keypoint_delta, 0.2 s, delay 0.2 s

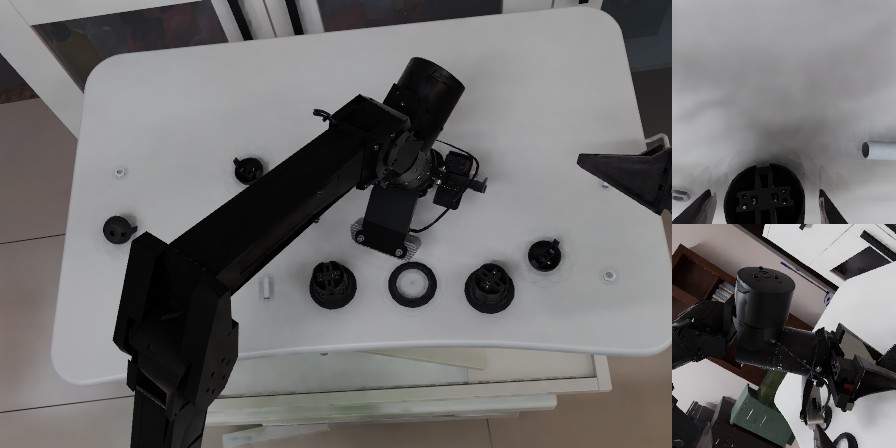R 152 670 350, -95 -4 32, 13 86 49, 49. L -11 825 429, 13 94 32, -92 -1 39, 54. Camera 849, -12 90 41, 99 13 0

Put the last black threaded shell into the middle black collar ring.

R500500500499496498500504502 L500500500550501479450500521
